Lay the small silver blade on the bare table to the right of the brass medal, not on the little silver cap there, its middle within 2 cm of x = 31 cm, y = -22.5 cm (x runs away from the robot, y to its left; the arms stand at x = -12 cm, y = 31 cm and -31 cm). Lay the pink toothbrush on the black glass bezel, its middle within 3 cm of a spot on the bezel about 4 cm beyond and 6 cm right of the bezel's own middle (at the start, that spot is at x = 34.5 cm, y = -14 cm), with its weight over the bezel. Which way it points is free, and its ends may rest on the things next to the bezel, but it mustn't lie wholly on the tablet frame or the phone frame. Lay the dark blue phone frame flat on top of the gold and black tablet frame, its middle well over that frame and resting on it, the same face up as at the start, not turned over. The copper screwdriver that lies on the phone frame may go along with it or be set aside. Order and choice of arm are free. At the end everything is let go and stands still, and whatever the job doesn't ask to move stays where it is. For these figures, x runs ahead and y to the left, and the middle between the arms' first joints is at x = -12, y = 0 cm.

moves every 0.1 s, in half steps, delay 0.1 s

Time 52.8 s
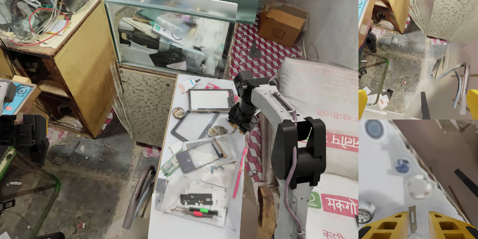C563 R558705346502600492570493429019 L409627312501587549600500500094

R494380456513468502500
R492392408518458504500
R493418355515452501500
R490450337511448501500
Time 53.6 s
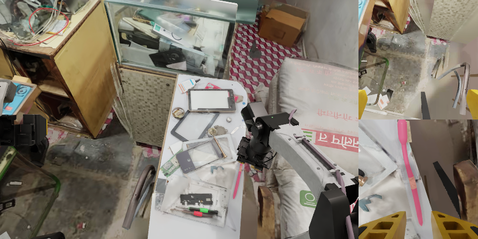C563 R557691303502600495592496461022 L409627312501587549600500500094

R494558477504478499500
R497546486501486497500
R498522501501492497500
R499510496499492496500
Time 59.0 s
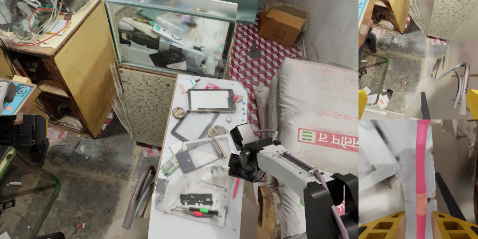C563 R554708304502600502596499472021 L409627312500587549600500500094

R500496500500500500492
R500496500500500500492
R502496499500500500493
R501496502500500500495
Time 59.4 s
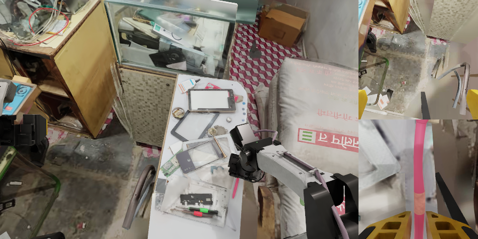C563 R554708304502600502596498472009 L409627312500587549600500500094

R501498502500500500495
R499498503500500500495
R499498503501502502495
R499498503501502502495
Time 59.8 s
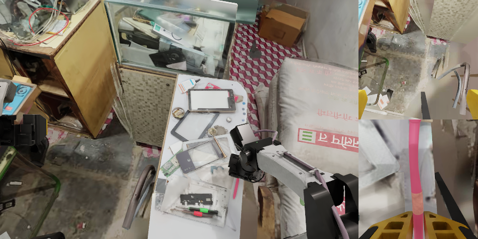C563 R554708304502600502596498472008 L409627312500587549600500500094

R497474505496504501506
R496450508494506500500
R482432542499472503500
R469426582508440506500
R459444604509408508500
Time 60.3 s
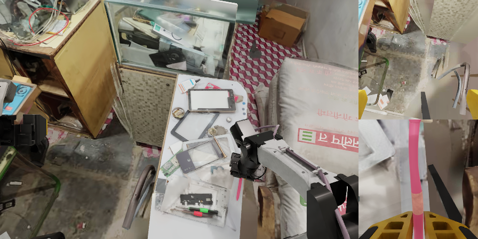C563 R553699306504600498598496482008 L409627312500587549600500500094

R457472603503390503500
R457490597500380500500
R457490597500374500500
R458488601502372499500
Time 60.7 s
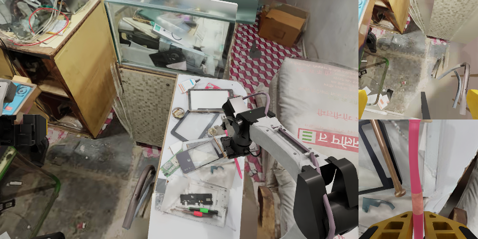C563 R547695321503600500593497537008 L409627312500587549600500500094

R457488603502372499500
R457490603502370499500
R456492601503370501500
R456492601503370501500
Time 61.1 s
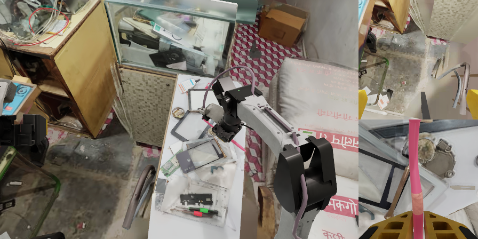C563 R541692337502600503553497584008 L409627312500587549600500500094

R455494599503370501500
R457514591503374503500
R461536578503378503500
R475556544499414503500
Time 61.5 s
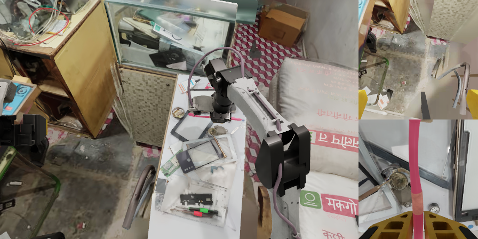C563 R536692352501600506495494600008 L409627312500587549600500500094

R483564518497448503500
R487546506497474503500
R491532497495486504500
R493528492492494503500
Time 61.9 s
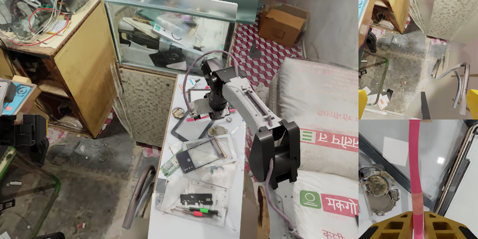C563 R535697355501600507473494596008 L409627312500587549600500500094

R492528494493496504500
R492526494493498504500
R492526494493498504500
R492526494493500504500
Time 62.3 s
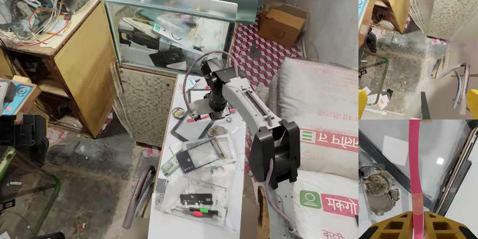C563 R535697355501600507472494596008 L409627312500587549600500500094

R492526494493500504500
R492526494493500504500
R492526494493500504500
R492526494493500504500
R492526494493500504500
R494524494495500504500
R495516497
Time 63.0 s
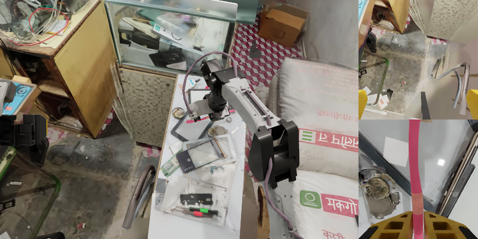C563 R534699355499600505472495596008 L409627312500587549600500500094

R497508497
hold
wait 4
R498508501
R494512502
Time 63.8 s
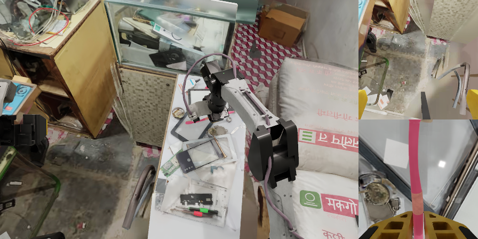C563 R534700354499600504472496596008 L409627312500587549600500500094

R494514502
R494514502
R494512502
R496510501
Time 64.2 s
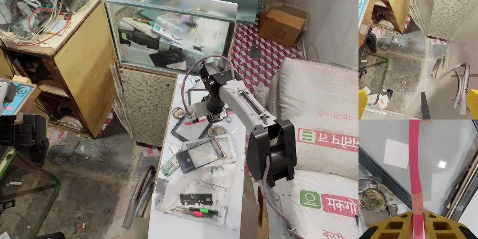C563 R533703355499600504471496596008 L409627312500587549600500500094

R497514499
R499516498
R499514498
R499514498
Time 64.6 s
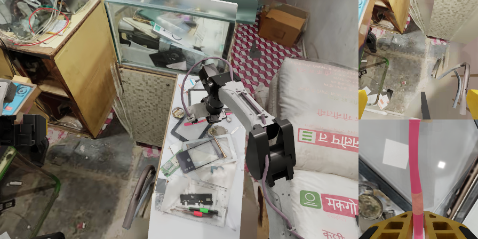C563 R533705355499600504471496596008 L409627312500587549600500500094

R500516500
R500514500
R501516497
R499516498
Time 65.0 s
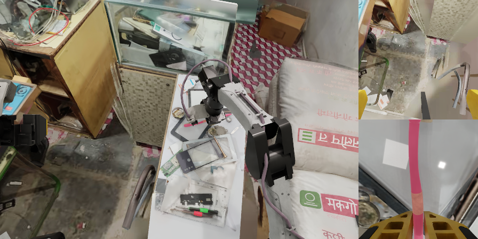C563 R533707355498600504471495596008 L409627312500587549600500500094

R501514497
R505518496
R507522496
R500500500500500500500
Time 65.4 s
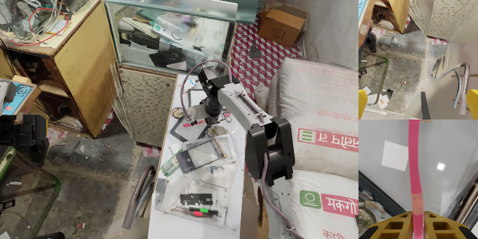C563 R532708356497600505471494596008 L409627312500587549600500500094

R500500500
hold
hold
R500500500500500500514
R500500500500500500514
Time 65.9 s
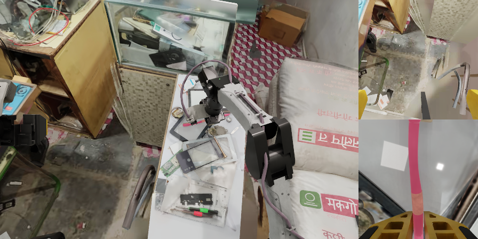C563 R532708356497600505471494596013 L409627312500587549600500500094

R500500500500500500508
hold
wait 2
R500478500
R500454500
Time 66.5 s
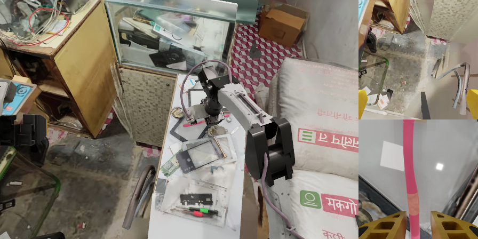C563 R532708355497600505471494596021 L409627312500587549600500500094

R496416506499498509540
R489384518502496518540
R485386486499492530540
R485408448496490539533
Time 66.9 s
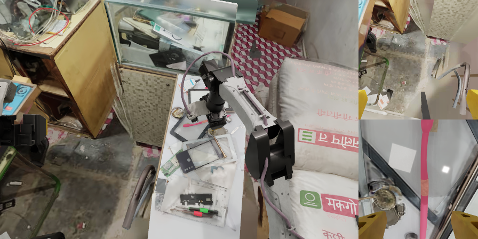C563 R530696353492600499469499595072 L409627312500587549600500500094

R493434403489488542521
R490434389491488547505
R487446386491488547500
R485462385489488548500
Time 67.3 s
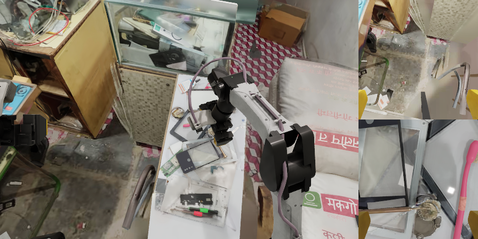C563 R530693333475596485463505593093 L409627312500587549600500500094

R485494418491492541500
R485518450494494534500
R490522482501496523500
R495516497503498516500
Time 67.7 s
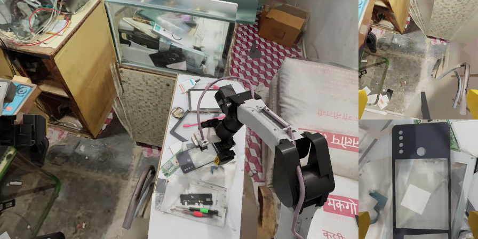C563 R528698320461589476458506591093 L409627312500587549600500500094

R498502507506500511500
R503496508504502507500
R504494505
R504492507
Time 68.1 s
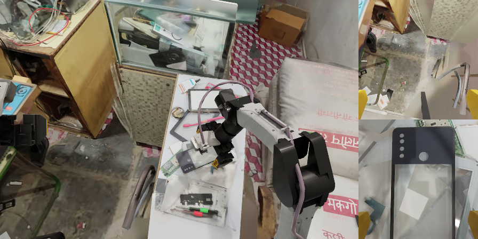C563 R527700320459588477457504590093 L409627312500587549600500500094

R506490506
R507490508
R507490508
R505490509
R505490509
R505490509
R507490508
R507490508
R504490507
R502490506
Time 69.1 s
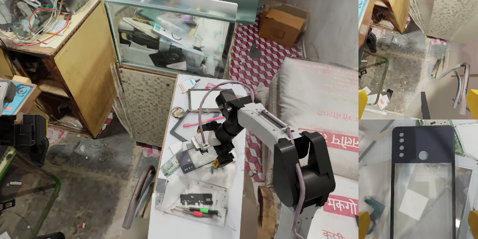C563 R527700320458588477458504591093 L409627312500587549600500500094

R502490506
R504490505
R504490505
R504490505
R502490506
R502490506
R502490506
R502490506
R502490506
R502490506
R502490506
R506496504
R508502504502502499500
R509504501
R507508502
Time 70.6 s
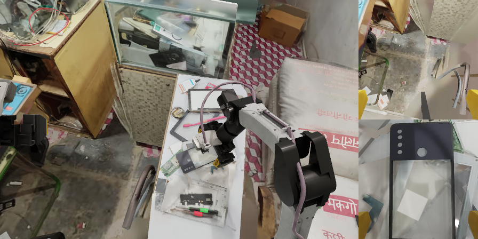C563 R528700321457588478459503591093 L409627312500587549600500500094

R507512502
R506514500
R504518499499500496500
R503522497
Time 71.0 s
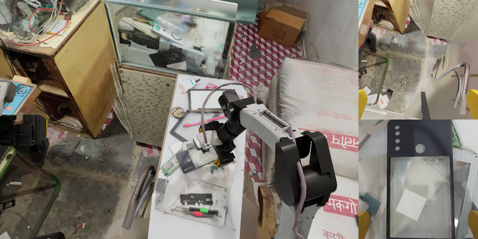C563 R528701322457588479459501591093 L409627312500587549600500500094

R503524497
R504528494496500495500
R504532494494500496500
R504534492494500494500
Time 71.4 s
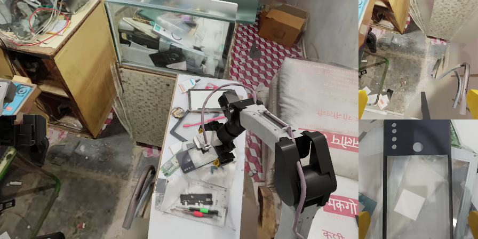C563 R528702322456588480459500591093 L409627312500587549600500500094

R506536492494500494500
R504534492494500496500
R504534492494500496500
R504534492494500496500
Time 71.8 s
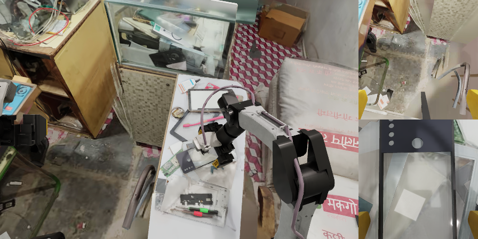C563 R528705322456588480459500591093 L409627312500587549600500500094

R504534492494500496500
R504532492494500496500
R506536492494500496500
R505542490494500494500
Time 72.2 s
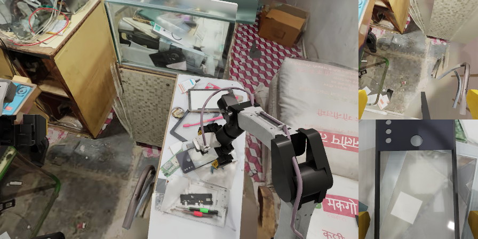C563 R528706323456587481459499591093 L409627312500587549600500500094

R500500500500500500500
R500500500
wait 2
R500502500500500500495
R500502500500500500495
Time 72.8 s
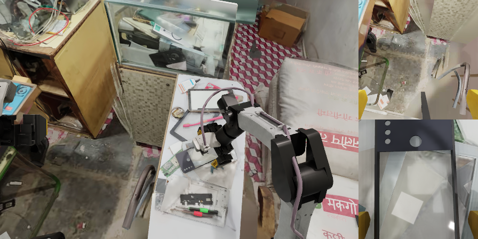C563 R527706323455587481459499591091 L409627312500587549600500500094

R502502499499500498492
R502502499499500498492
R502502499499500498492
R502502499499500498492
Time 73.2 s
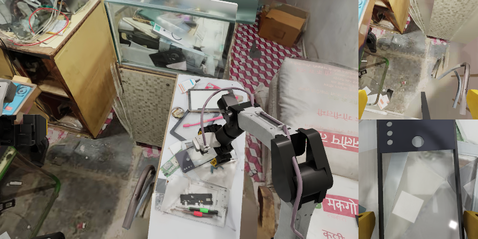C563 R527706323455587481459499591080 L409627312500587549600500500094

R502502499499500498492
R502502499499500498492
R502502499499500498492
R503502501499500498495
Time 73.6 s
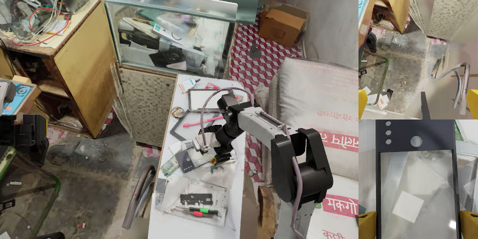C563 R527706323455587481459499591074 L409627312500587549600500500094

R503502501501500497495
R502486506502500499506
R503468508
R510450543502518499500
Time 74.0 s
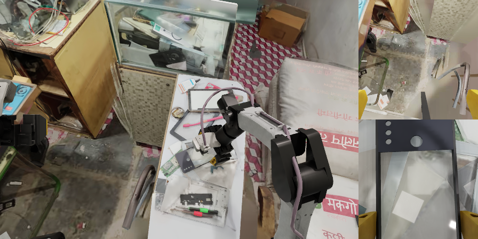C563 R528706321455587479459501591075 L409627312500587549600500500094

R516434585509536501500
R522438623511558501500
R529450630504570501500
R529466630501576502500
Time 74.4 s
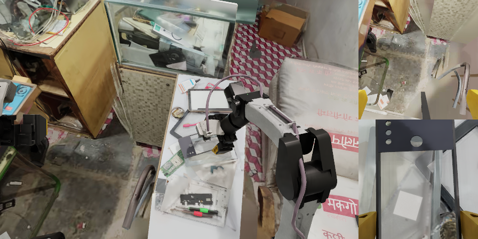C563 R531697336452587494480496598075 L409627312500587549600500500094

R530480633496580501500
R532486628494582502500
R534484632494584502500
R534490626496582501500
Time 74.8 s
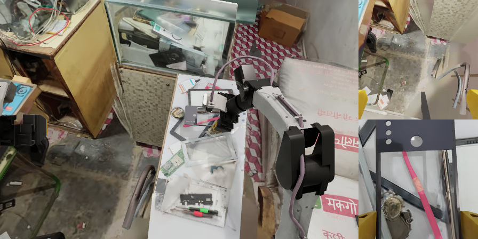C563 R536694357452587514518494598075 L409627312500587549600500500094

R532500622496580501500
R525524580494558502500
R517542545494536502500
R511534520496520499500
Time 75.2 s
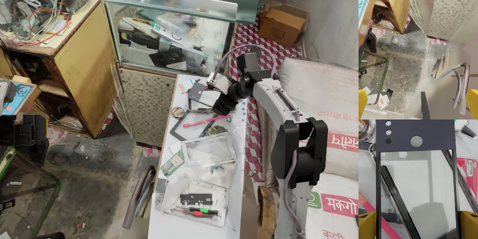C563 R539696371458587527547495588075 L409627312500587549600500500094

R506520511497512499500
R504514507497508499500
R504514505498506501500
R501512504
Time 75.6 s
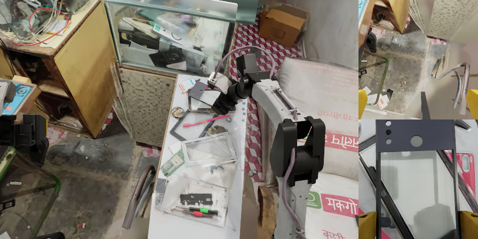C563 R539697372459587528549495587075 L409627312500587549600500500094

R503514503
R503514501
R503514501
R503514501
R503514501
R503514501
R502514499
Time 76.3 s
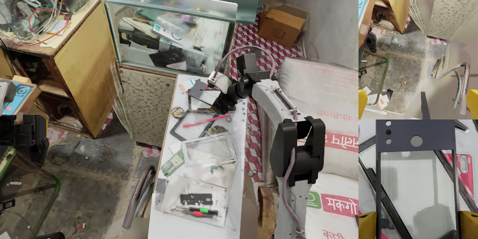C563 R539697373459586529550495586075 L409627312500587549600500500094

R502514499
R504510499
R502506499
R502504499
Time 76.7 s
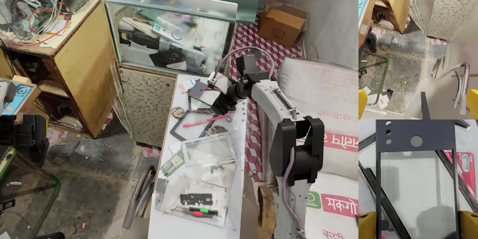C563 R539698372459587529551496586075 L409627312500587549600500500094

R502504499
R502504499
R502504499
R502504499
R502504499
R502504499
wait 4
R501506502
R503512503
R503514503
R503514501
R501514502
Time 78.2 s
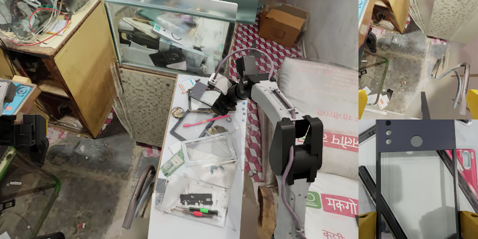C563 R540700373460587529551496586075 L409627312500587549600500500094

R500512500
R500514500
R499516498
R499514498
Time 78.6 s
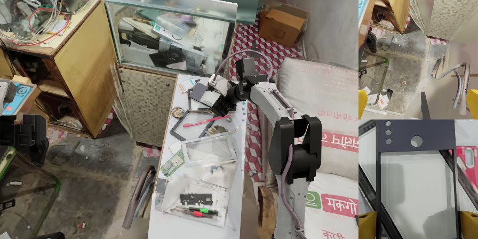C563 R540703373460587529552495586075 L409627312500587549600500500094

R499514498
R500514500
R499516498
R501522496
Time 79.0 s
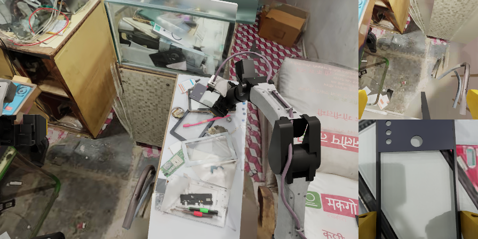C563 R540704374459586530552495586075 L409627312500587549600500500094

R500500500500500500500
R500500500
hold
hold
R500500500500500500520
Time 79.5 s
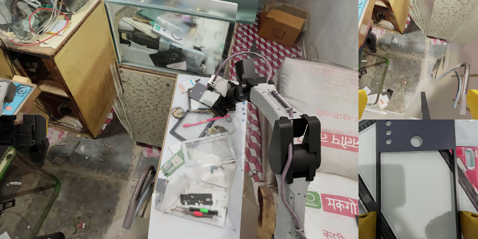C563 R540704374459586530551494586075 L409627312500587549600500500094

R500500500500500500520
R500500500500500500511
hold
hold
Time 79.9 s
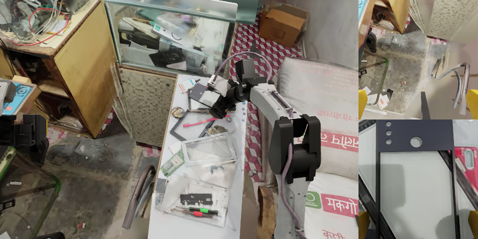C563 R540704374459586530552494585093 L409627312500587549600500500094

hold
R499484503
R499468503
R499438504
R497406511506500500500
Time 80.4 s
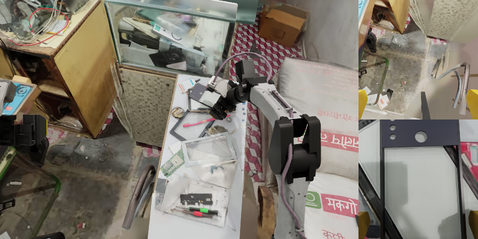C563 R540703372459588526552498586093 L409627312500587549600500500094

R504382492511500501500
R509366472515500501500
R513358449516500503500
R515362438516500503500
